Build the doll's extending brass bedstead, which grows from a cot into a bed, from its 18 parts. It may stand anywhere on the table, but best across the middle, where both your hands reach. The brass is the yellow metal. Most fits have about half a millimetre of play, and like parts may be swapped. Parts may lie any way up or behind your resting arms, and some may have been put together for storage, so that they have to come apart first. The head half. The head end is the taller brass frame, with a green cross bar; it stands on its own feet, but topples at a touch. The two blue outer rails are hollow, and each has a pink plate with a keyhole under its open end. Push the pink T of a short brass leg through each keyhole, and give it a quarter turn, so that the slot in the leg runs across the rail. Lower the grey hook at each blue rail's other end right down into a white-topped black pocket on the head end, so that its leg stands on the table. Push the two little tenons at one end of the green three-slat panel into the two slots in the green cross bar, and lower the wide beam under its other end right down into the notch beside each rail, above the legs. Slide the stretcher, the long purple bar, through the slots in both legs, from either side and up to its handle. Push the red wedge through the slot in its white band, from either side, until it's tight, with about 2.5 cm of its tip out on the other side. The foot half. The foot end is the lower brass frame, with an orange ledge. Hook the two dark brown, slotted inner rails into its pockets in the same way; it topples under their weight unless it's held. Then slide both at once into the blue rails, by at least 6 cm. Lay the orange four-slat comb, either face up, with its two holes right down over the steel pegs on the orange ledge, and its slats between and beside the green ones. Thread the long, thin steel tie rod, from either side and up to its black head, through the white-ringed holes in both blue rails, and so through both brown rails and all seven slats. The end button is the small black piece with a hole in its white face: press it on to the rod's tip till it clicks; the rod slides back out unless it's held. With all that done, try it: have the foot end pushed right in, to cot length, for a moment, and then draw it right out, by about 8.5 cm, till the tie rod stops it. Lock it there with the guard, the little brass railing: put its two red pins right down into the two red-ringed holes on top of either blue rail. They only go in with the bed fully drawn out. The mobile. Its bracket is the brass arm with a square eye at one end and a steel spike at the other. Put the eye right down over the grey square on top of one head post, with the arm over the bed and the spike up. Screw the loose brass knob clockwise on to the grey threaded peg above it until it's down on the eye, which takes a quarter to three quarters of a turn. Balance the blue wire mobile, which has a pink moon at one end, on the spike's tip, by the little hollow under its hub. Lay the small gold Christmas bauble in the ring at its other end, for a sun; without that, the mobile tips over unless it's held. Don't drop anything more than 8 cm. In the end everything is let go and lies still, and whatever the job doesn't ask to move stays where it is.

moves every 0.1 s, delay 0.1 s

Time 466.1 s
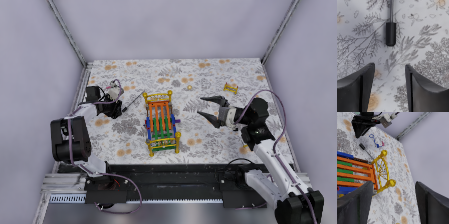C560 R523664352403498523518430569053 L425725385542574553580498440039

L500498501
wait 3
L501502506501499501500
L502502511503499501500
L506509516
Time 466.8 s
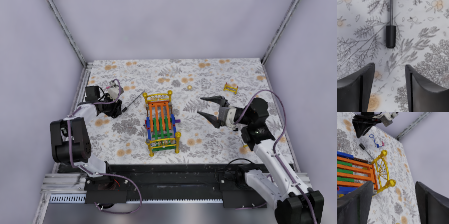C560 R523664352403498523518430569053 L425724386542572555579500439039

L508517517
L509524515498498500500
L504522510497497500500
L501519508497497501500
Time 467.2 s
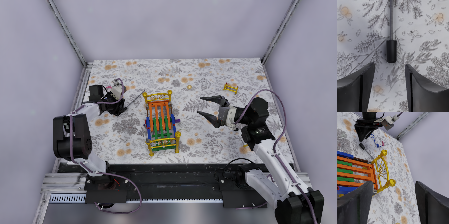C560 R523664352403498523518430569053 L428728389544571555578500438039

L501515509498497501500
L502516508497497501500
L502517507497497501500
L500513507497497501500
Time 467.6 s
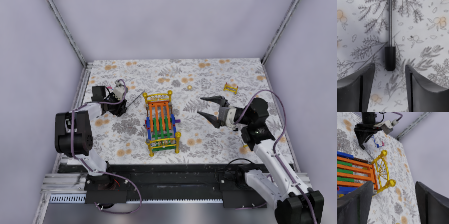C560 R523664352403498523518430569053 L430731390544572554578499437039

L500511507498497501500
L500512507497497501500
L501513507497497501500
L500511506497497501500
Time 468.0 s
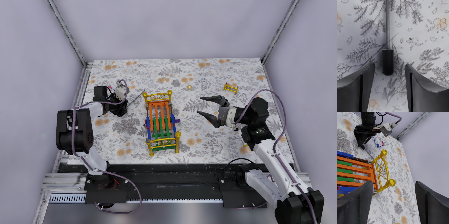C560 R523664352403498523518430569053 L431733391545573552578498437039

L499508506498497501500
L498504507499497501500
L497504507499497502500
L497504506499497502500
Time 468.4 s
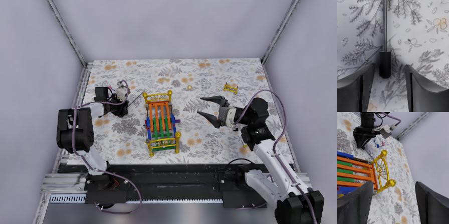C560 R523664352403498523518430569053 L431734391545573552578498437039

L497504506499497501500
L497503506499497501500
L498501506
L498501504
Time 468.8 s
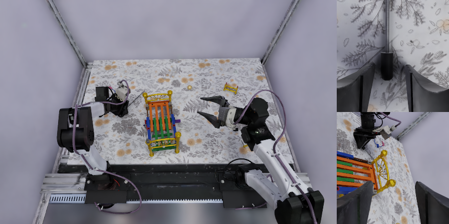C560 R523664352403498523518430569053 L431734392543573553579498439039

hold
hold
hold
L500501499500500500461
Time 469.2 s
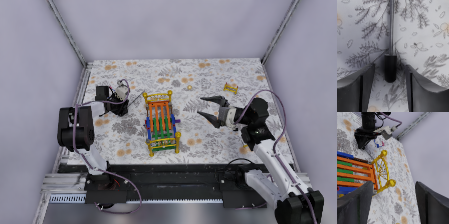C560 R523664352403498523518430569053 L430734393542574553580498440033

L500501499500500500461
L500501499500501500474
L500501499500501500486
L500501498500501500486
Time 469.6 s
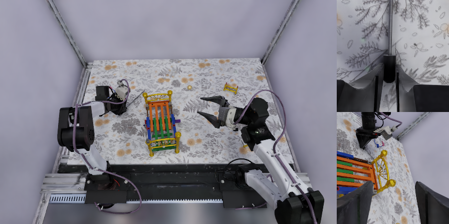C560 R523664352403498523518430569053 L430734393542573553580498440015

L500501499500500500486
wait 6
L500501498
L500501498
L500501498
L500501498
L500501498
L500501498
L500501498
R497504503492500499500 L500500494497501500490
R494508506483500498500 L501499490495501500490
R482507518471498497500 L499489484494503501490
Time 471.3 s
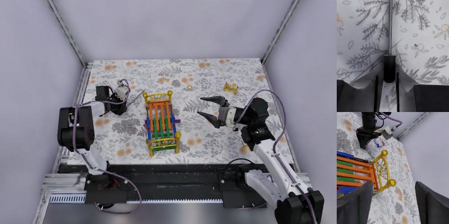C560 R523665352403499523517432571053 L430734393542573554580498440015

R472499529463497496500 L498479478493506502490
R462500538457498494500 L482463471495513505490
R459507540454499492500 L469448470499520509490
R456519534452500490500 L457446473503527510490
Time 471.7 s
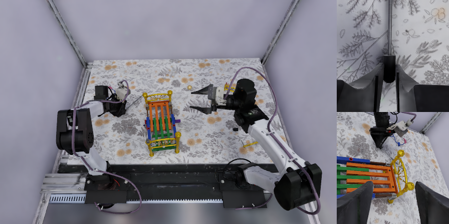C560 R510667364402514515509467594053 L424728386542579546574500432015

R454522528454500489500 L456450474506532510490
R450533523455500486500 L471468465503538506490
R448542519455500484500 L484483455499542502490
R448551514458500483500 L502490447497544495490
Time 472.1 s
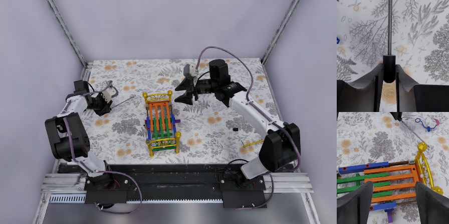C560 R493677373405531502505508600053 L410720379545582536551509414015

R449557510462501482500 L514494444497544488490
R455561505469500484500 L526500446496537483490
R460562501476500487500 L534503449495530480490
R475548497484500491500 L533499462496520483490
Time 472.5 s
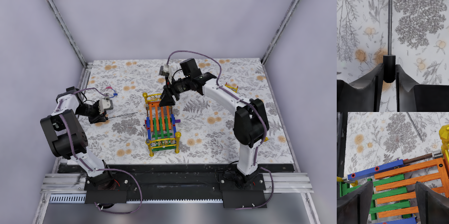C560 R480696374411543489507536593053 L412723368558579517522505403015

R487532496490500494500 L530499470495512485490
R494508500497500498500 L522496478495506488490
R496494502 L517494485495503490490
R496492503 L514493487495501491490
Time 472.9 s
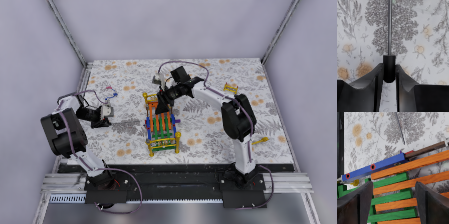C560 R478706373413548485509544589053 L416724363564576511512504401015

R496492503 L514493488494500491490
R496492502 L513493488494499492490
R496492503 L514493488494499492490
R496493502 L512494489494499493490
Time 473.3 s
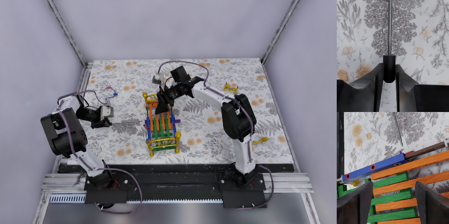C560 R477705373413548486509544589053 L417724363566574510512503401015

R498496501 L509495490495499494490
L506496492496499496490
R500502498 L503498495497500498490
R500501499 L501500497
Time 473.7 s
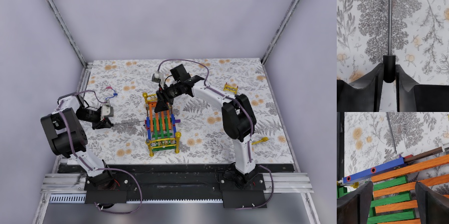C560 R477704374413547486509543590053 L419722361570571508513499401015

R500501499
L498500501
L498500502
L498500502
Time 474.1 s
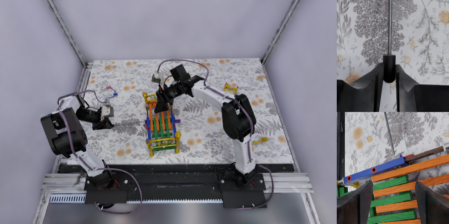C560 R477704373413547486509543590053 L419722360570571507513498401015

L498500502
L498500502
L498500502
L498500502
L498500502
L499500502
L499501503501499502490
L502501502
L504501502
L504501501
L504500499500500501490
L502500498
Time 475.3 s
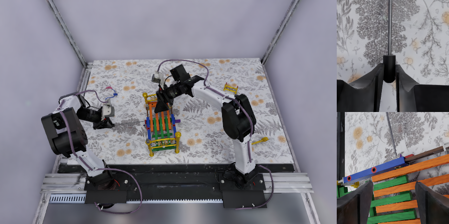C560 R477704373413547486509543590053 L420723361570571507512498401015

L502500497
L501500497
L501500497
L501500497
L501499498
hold
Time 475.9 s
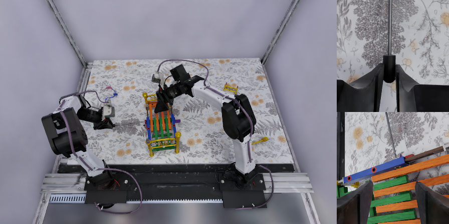C560 R477704373413547486509543590053 L421723360570571507512497401015

hold
hold
hold
hold
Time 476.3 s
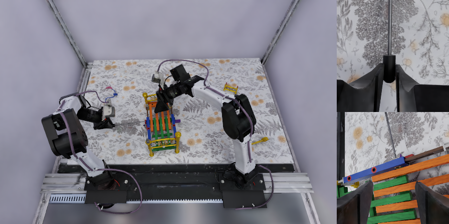C560 R477704373413547486509543590053 L421722361569572508513498401015

hold
L500501500
L501501500
hold
L502501500
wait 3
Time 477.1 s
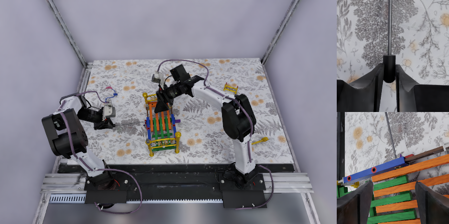C560 R477704373413547486509543590053 L421723360569572507513498401015

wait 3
L501500500
L502500500
L504500500
L506499501
L507499502
L507498502
